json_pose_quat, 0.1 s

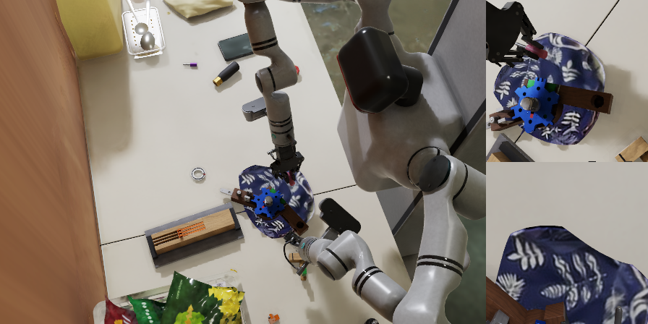R 187 -45 64, -10 35 -93, -97 -26 0, 12. L 227 154 116, 8 -41 -91, -62 70 -36, 31. Camera 436 542 1385, -9 -44 -89, -98 21 0
{"right": {"position": [0.187, -0.045, 0.064], "rotation": [0.110, -0.780, 0.598, 0.147], "gripper": 0.012}, "left": {"position": [0.227, 0.154, 0.116], "rotation": [0.033, 0.329, -0.920, 0.209], "gripper": 0.031}}

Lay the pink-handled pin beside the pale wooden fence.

{"right": {"position": [0.199, -0.010, 0.067], "rotation": [0.117, -0.768, 0.613, 0.145], "gripper": 0.000}, "left": {"position": [0.238, 0.176, 0.117], "rotation": [0.005, 0.301, -0.936, 0.183]}}
